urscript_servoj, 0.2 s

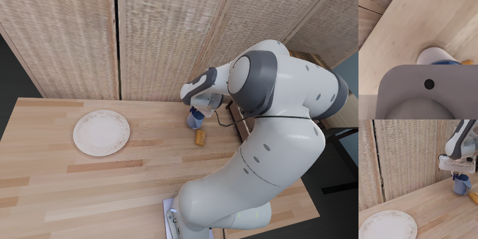R joints -13 19 0 -137 -1 155 81, 488 -105 91, 0 0 -100, -76 -65 0, 4. Camera -1 251 804, 49 -30 -82, -16 -95 26
servoj([-0.2212, 0.3297, -0.0006, -2.3862, -0.0119, 2.7103, 1.4161])
rq_move(241)

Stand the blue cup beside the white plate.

servoj([-0.2247, 0.3032, 0.0107, -2.3981, -0.0207, 2.6956, 1.3836])
rq_move(255)
